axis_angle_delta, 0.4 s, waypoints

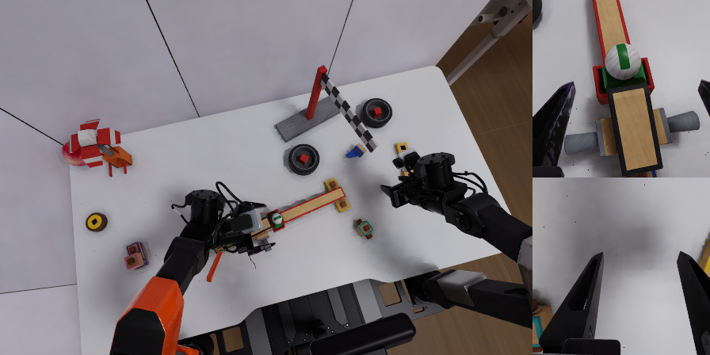R 286 -286 70, 49 8 -87, 15 -99 -1, 53. L 262 64 89, -2 -83 -56, -100 2 0, 92. Camera 177 86 823, 27 -7 -96, -26 -97 0

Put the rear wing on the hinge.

right position: 2.4 -8.6 -3.1; rotation: -0.02 0.04 -1.00 16.9; gripper: 5.4
left position: 0.0 0.0 0.0; gripper: 9.3
